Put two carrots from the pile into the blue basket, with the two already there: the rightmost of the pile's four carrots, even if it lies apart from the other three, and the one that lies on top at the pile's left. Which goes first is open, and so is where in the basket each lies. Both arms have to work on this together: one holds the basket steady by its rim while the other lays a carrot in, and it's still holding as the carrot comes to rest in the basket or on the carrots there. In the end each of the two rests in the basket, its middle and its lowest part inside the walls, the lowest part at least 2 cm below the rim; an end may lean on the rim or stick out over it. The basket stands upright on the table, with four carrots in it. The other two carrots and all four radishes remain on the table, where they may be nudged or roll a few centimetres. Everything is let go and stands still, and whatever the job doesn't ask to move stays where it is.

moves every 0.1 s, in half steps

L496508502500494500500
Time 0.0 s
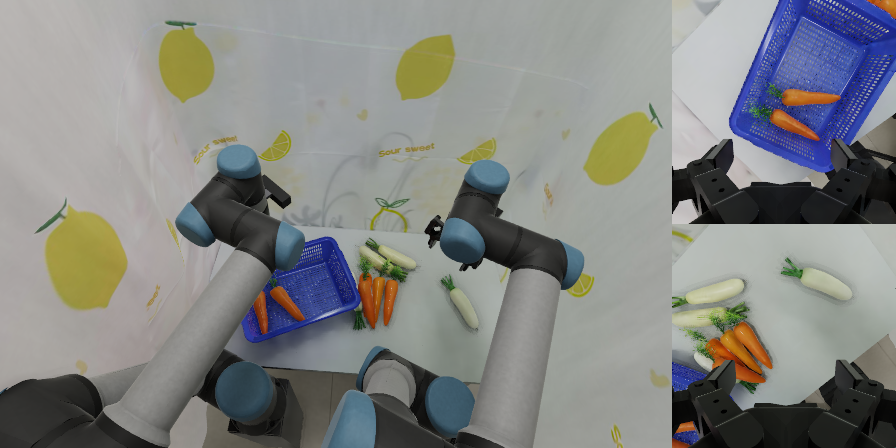C556 R577700358501600498571498429085 L460699366499600501573501431085

L486528502499480498500
L470558501500460494500
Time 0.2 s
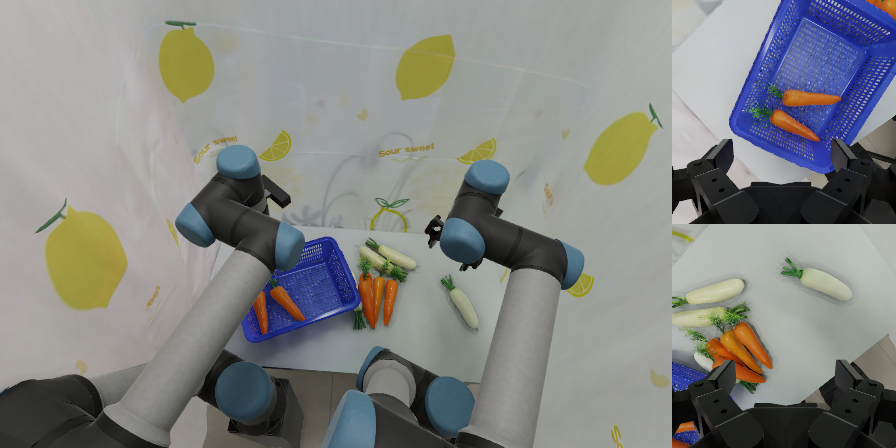C556 R577700358501600498571498429085 L460699366499600501573501432085

L452594498499436492500
L433628490497414488500
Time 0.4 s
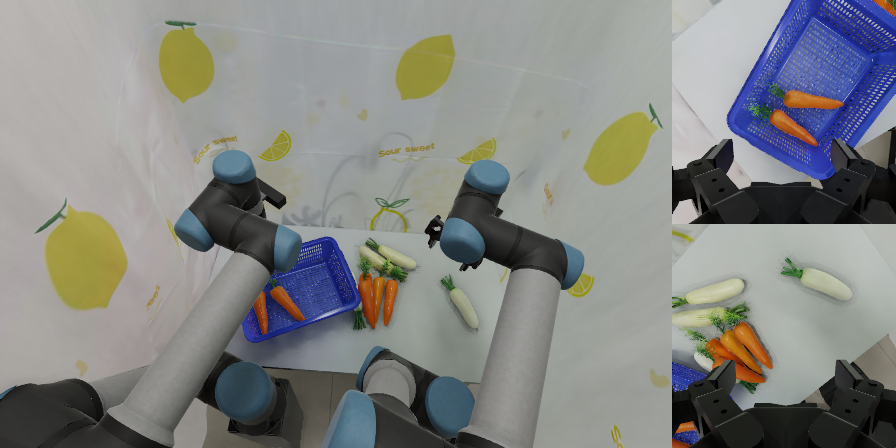C556 R577700358501600498571498429085 L457704366501600501582500442085

L418654479498396484500
L407670467497382482500
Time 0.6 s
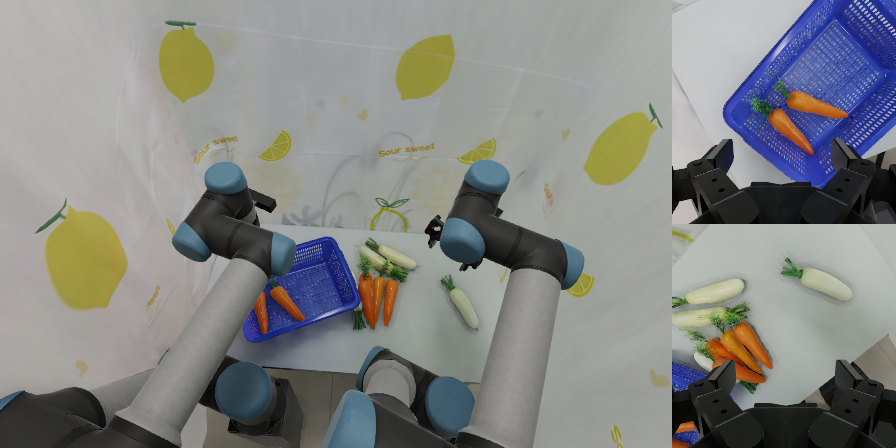C556 R577700358501600498571498429085 L452713366504600501592497460085

L403676453497378482500
L405670442495378483500
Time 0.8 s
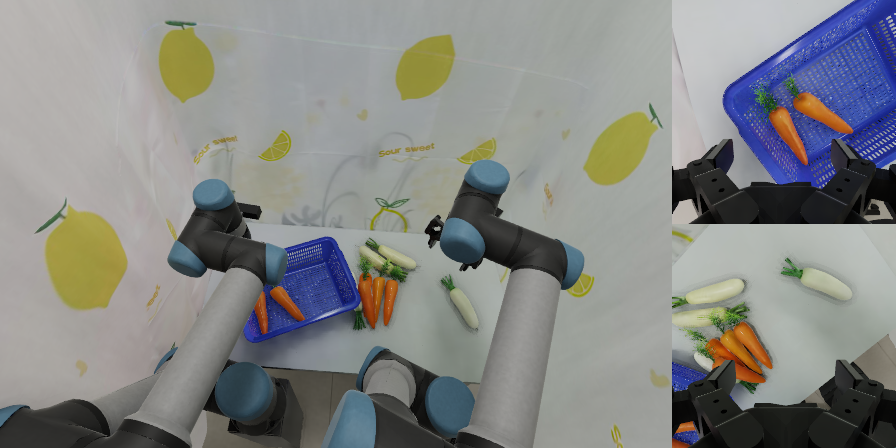C556 R577700358501600498571498429085 L447723364507600502599493485085

L413656436495388483500
L429632436494404485500
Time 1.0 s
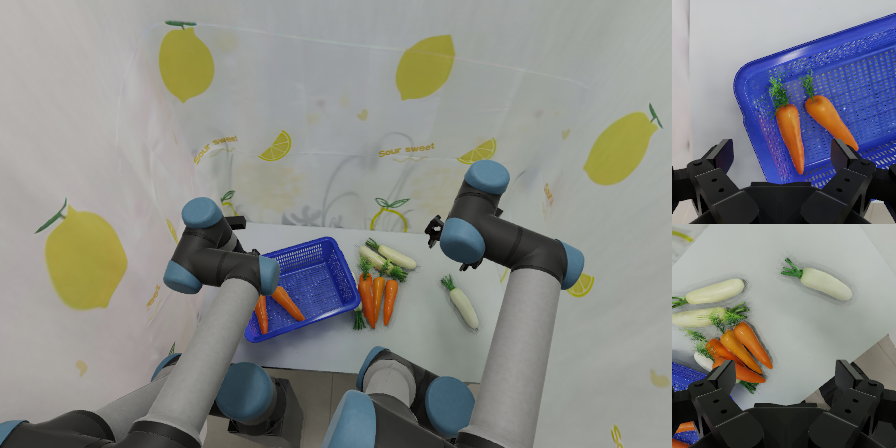C556 R577700358501600498571498429085 L441733360510599504599490509085

L446600447495428489500
L466566460497452493500
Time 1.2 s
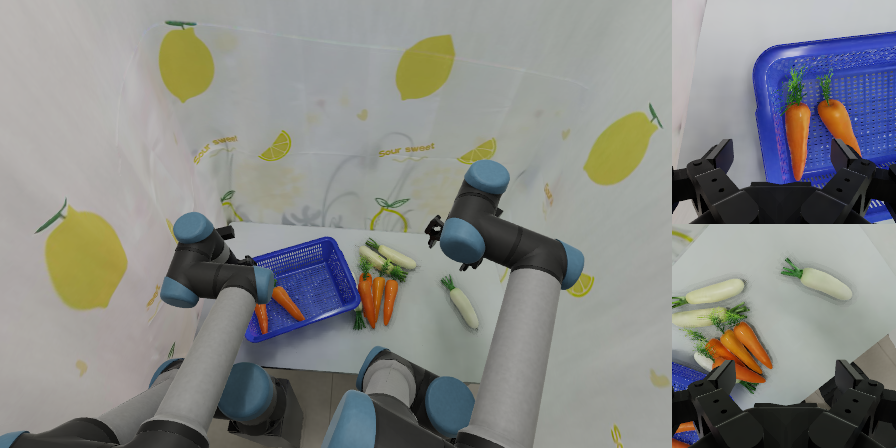C556 R577700358501600498571498429085 L438739357512599505596487526085

L480540473498472494500
L489522485498486496500
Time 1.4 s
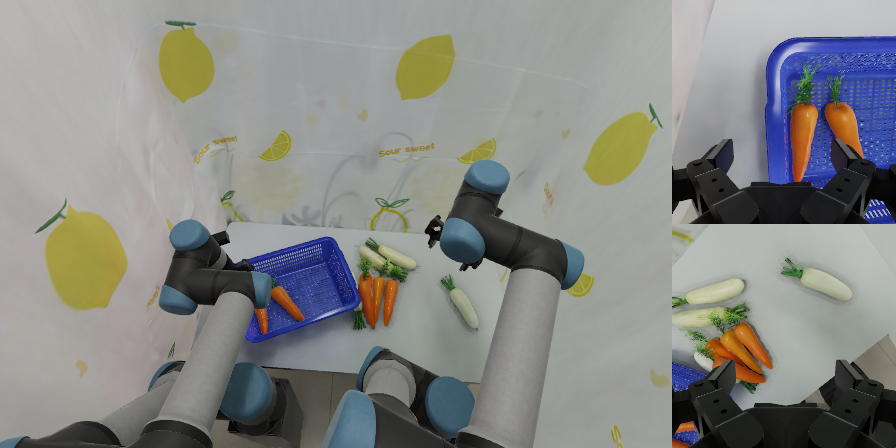C556 R577700358501600498571498429085 L436742356513599505594486532085

L496512491499492498500
L497508493
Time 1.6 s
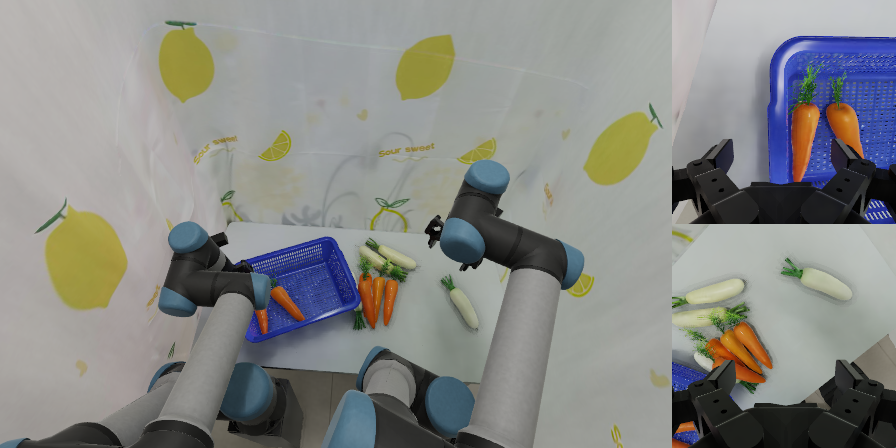C556 R577700358501600498571498429085 L436743355513599506593486534085

L498506494
L498504496
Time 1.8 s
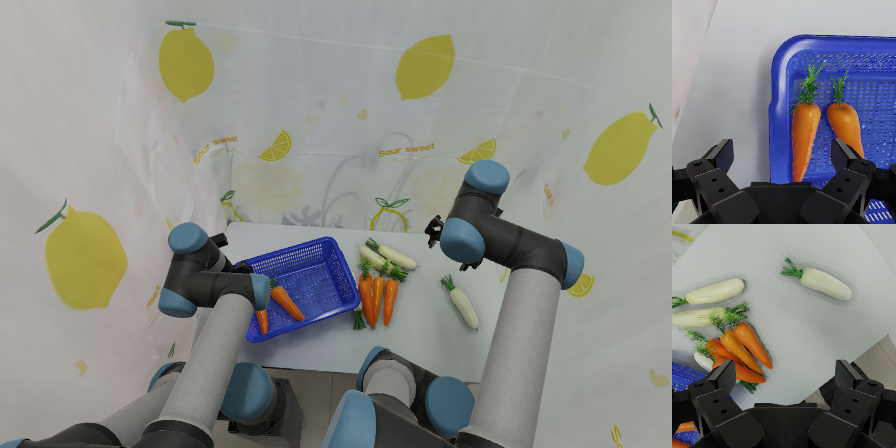C556 R577700358501600498571498429085 L436743355513599505593486535085

L499502498
hold
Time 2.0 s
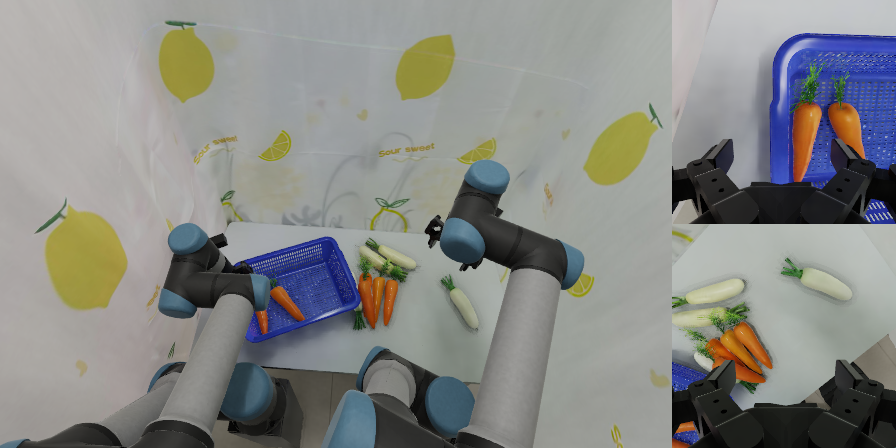C556 R577700358501600498571498429085 L436743355513599505592486535085

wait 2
R497510503500498500500
R489538509500490500500
R475580519500480500500
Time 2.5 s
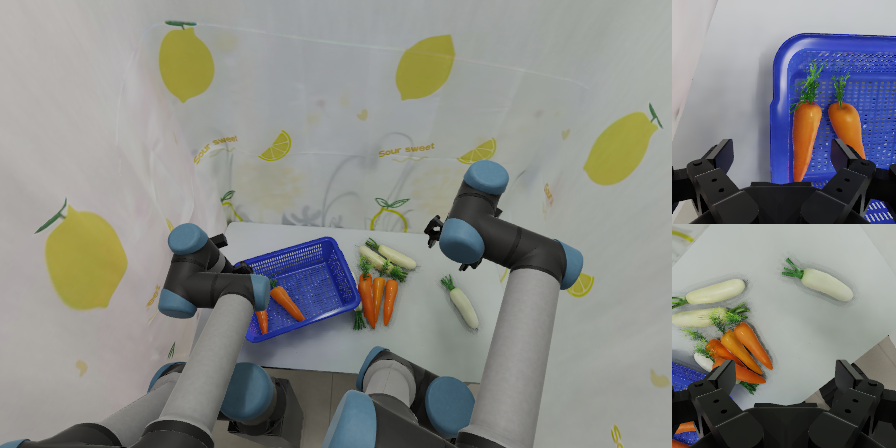C556 R577701359501600499572498430085 L436743355513599505592486535085

R457630522501468502500
R437674519501456502500
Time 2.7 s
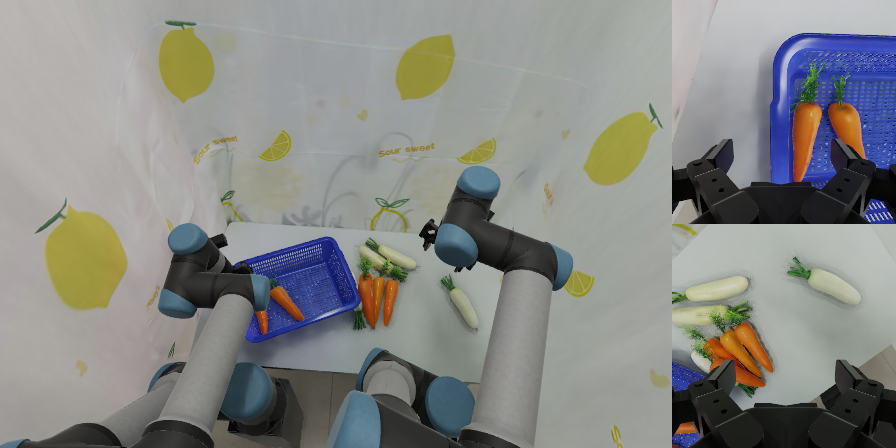C556 R575708361501600499576498434085 L436743355513599505593486535085

R417710508501448502500
R400732489501440502500
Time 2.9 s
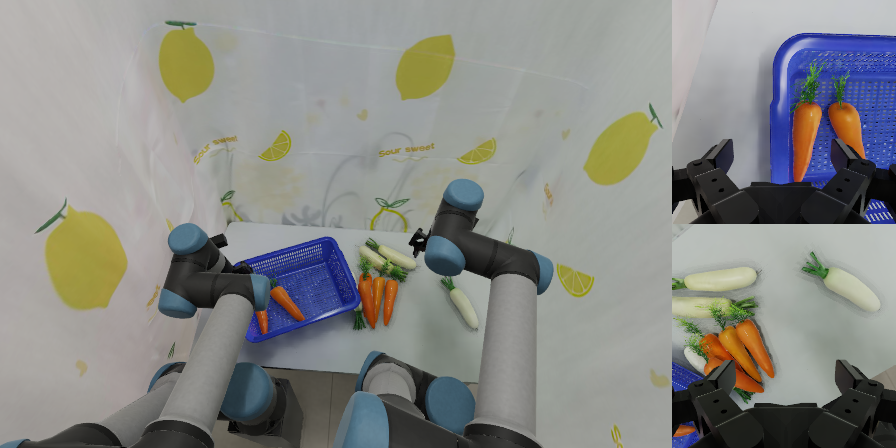C556 R571720362501600499582499443085 L436743355513599505593486535085

R418682484501452502500
R411682463501452502500
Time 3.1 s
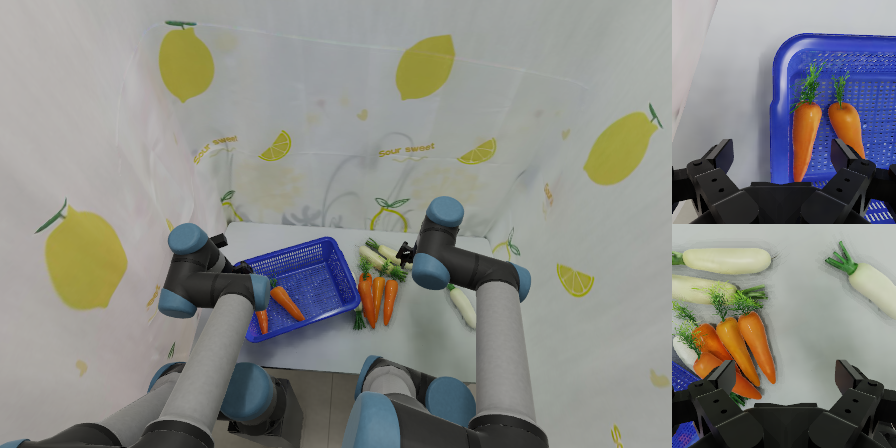C556 R565732361501600500588499453085 L436743355513599505593486535085

R411672446499452503500
R410668433499452503500
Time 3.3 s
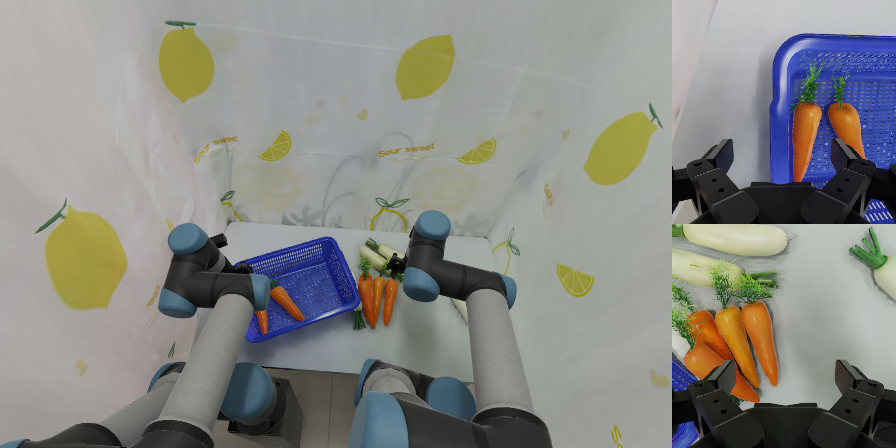C556 R560742359501600500592499461085 L436743355513599505593486535085

R417650428499456503500
R435616436501466502500
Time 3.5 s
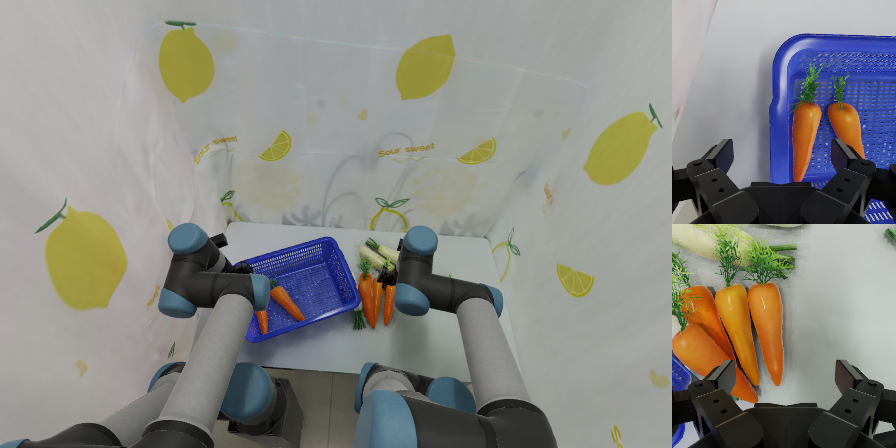C556 R555752355500600500595500470085 L436743355513599505593486535085

R457578453500476500500
R475546469500486500500
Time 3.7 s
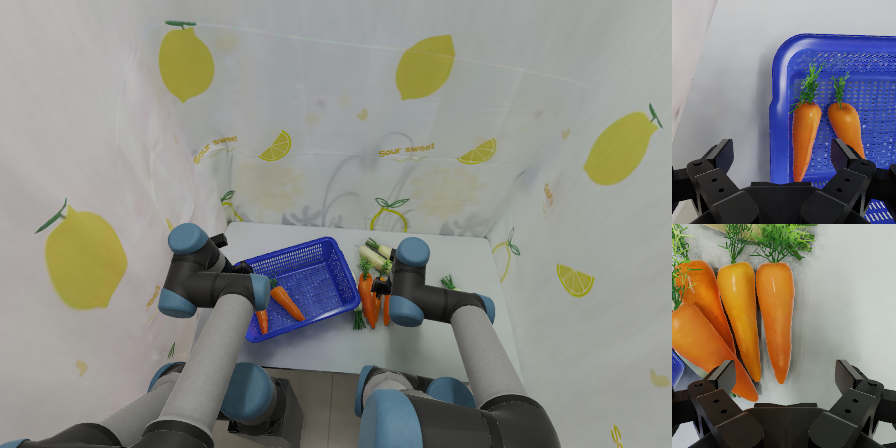C556 R552757352500600500597500476085 L436743355513599505593486535085

R486526482500492500500
R493514488
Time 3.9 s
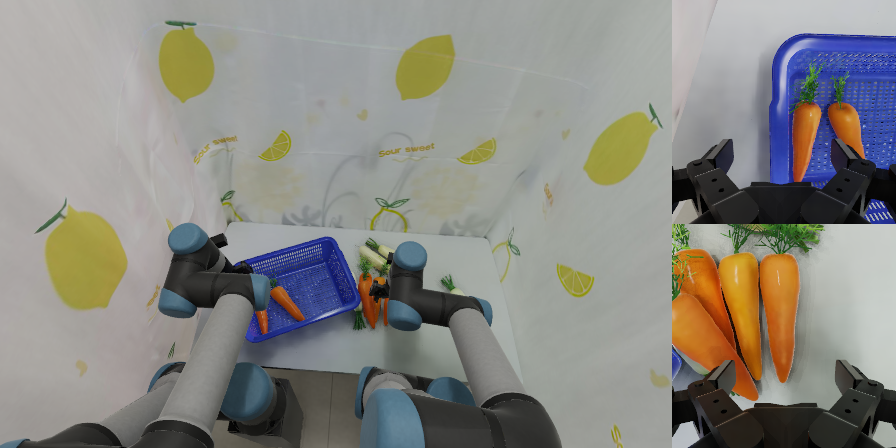C556 R551759351500600501597500477085 L436743355513599505593486535085

R497508493
R498506494
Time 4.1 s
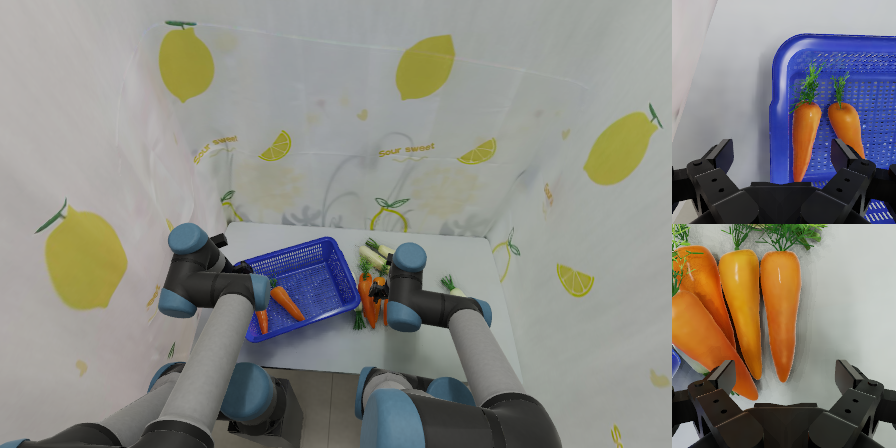C556 R551759350500600501598500478085 L436743355513599505593486535085

R498504496
hold
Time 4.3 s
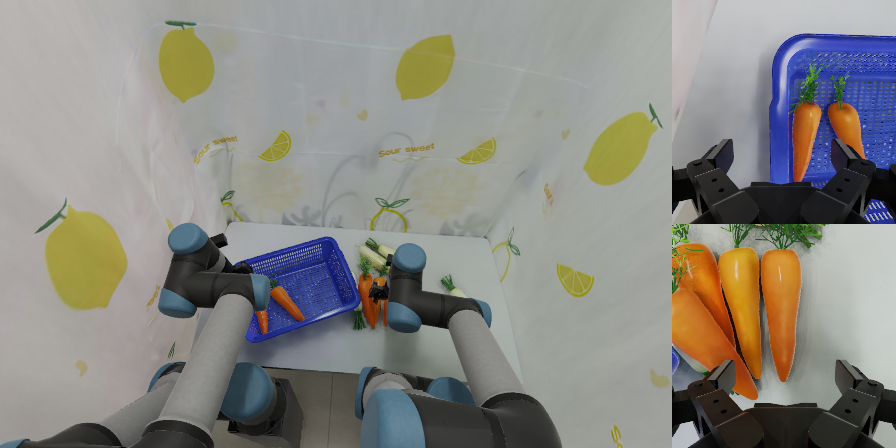C556 R551759350500600500598500478085 L436743355513599505593486535085

hold
hold
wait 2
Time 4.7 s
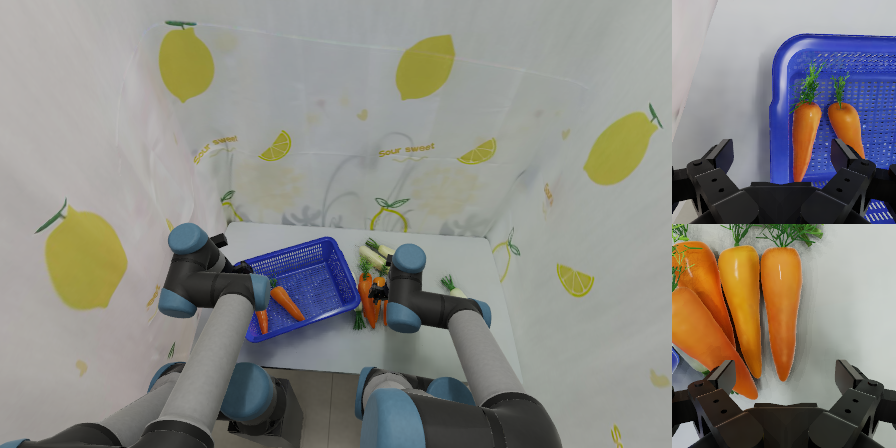C556 R550760350500600500598500478085 L436743355513599505593486535085

R500498500500500500460 L500500500500500500463
R500498500500500500460 L499500498500500500463
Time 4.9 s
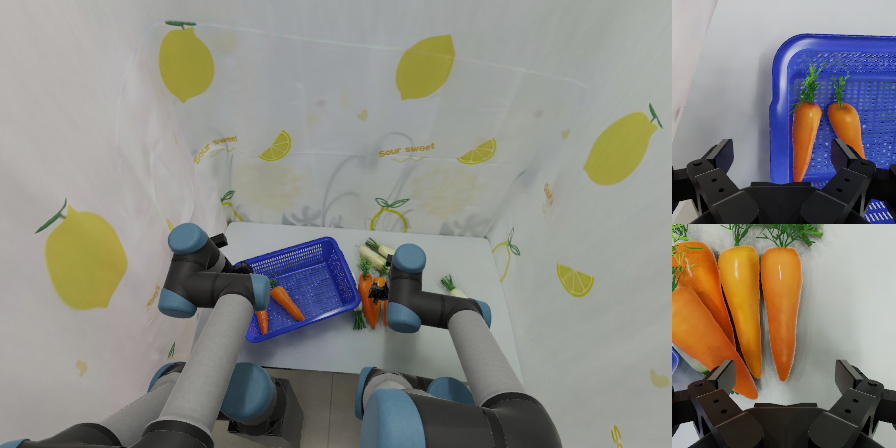C556 R550760350500600500598500478085 L436743355513599505593486535085

R500498500500500500460 L500500500500500500463
hold
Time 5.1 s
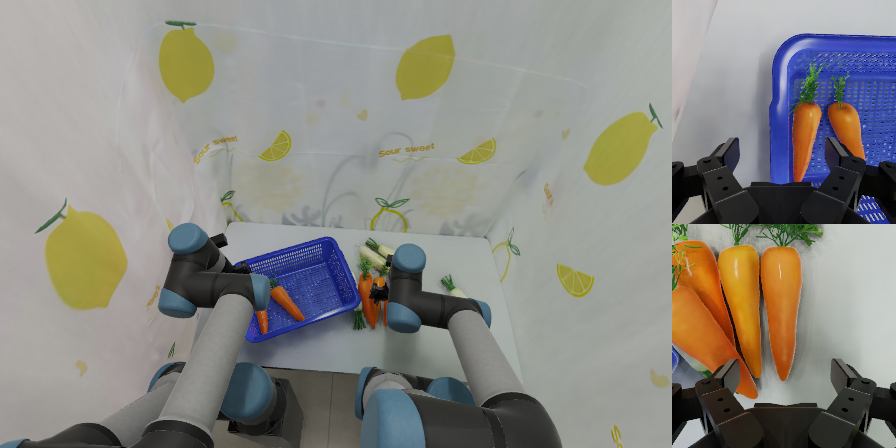C556 R550760350500600500598500478071 L436743355513599505593486535067

R501498502500500500464 L500500500500500500473
R501498502500500500478 L500502500500500500489
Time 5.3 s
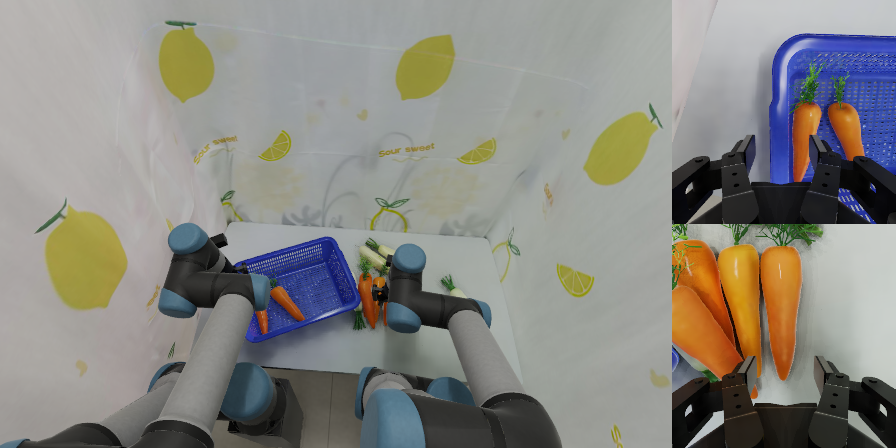C556 R550760349500600500598500478047 L436743355513599505593486535048

R501498502500500500491 L500500500
L500500500
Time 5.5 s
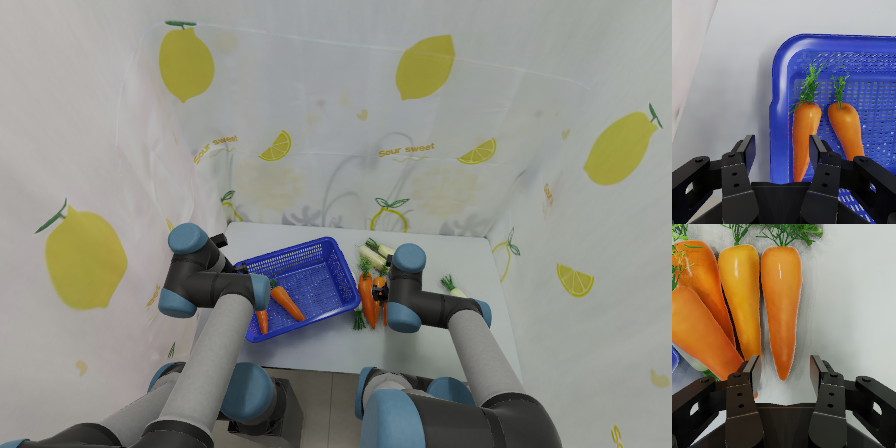C556 R550759350500600500598500478042 L436743355513599505593486535048

hold
L499500498
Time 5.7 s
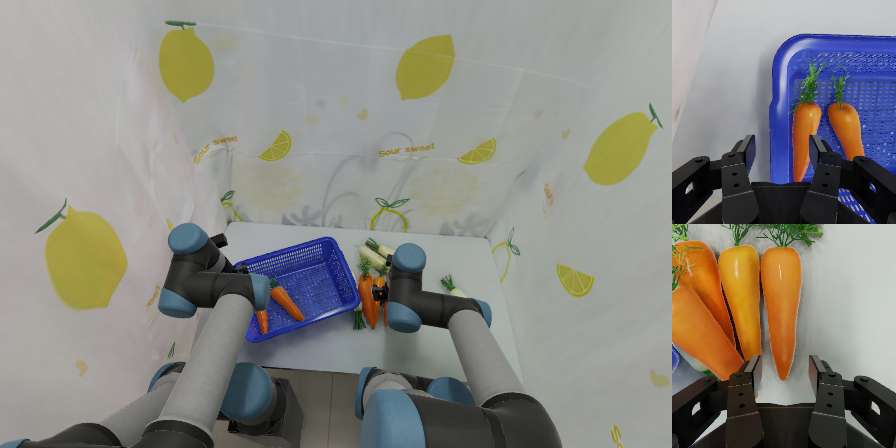C556 R550759350500600500598500478041 L436743355513599505593486535048

L499500498
L499502498
L500502500
L500502500
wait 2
R501512502 L502508499
R501524502 L502518499
R502536504 L502526499498502501500
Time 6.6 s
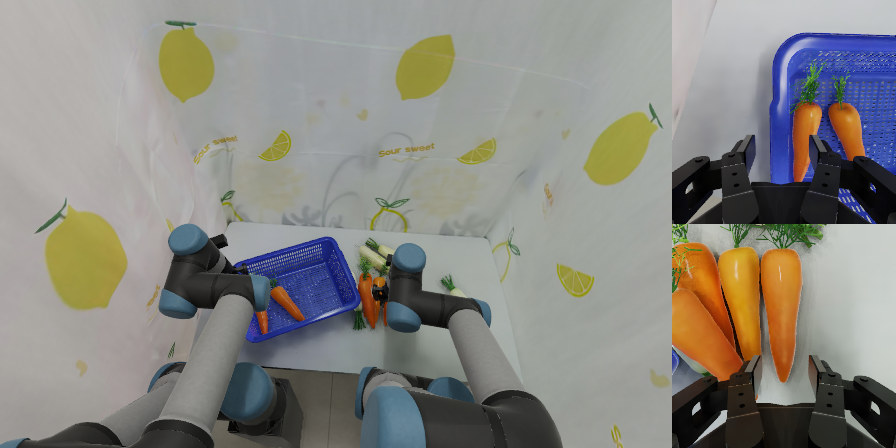C556 R551760350500600500598500478041 L436744355513599505593486535048

R501540502 L502528499
R501542502 L504534500
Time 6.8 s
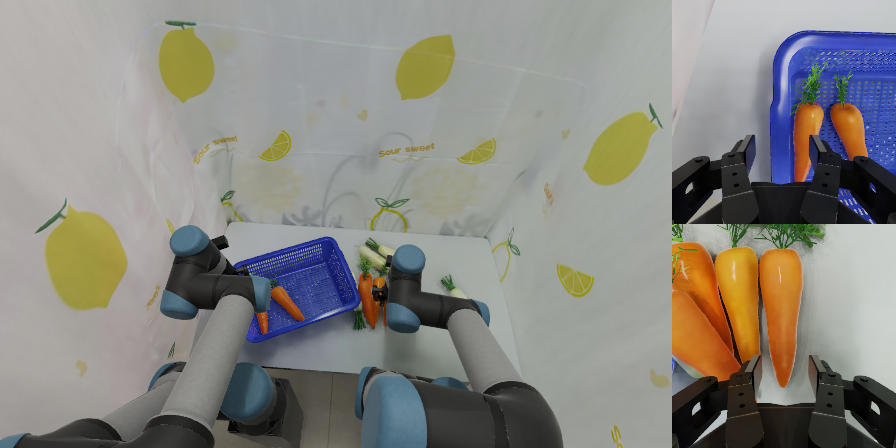C556 R551762351500600500598500478041 L436746354513599505593486535048

R502542504 L504538500
R502538504 L505540502
